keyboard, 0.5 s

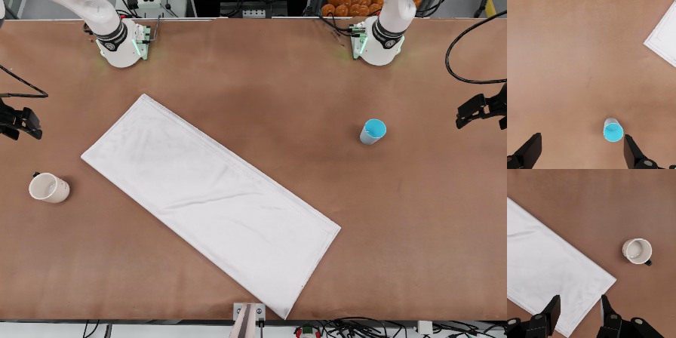R -526 621 296, -1 100 -1, -100 -1 -3, 49. L 492 608 306, 2 100 0, -100 2 3, 89. Camera 1047, -1 95 32, 100 1 0

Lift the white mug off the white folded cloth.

R> a66 f109 s16 i1 e5 x4
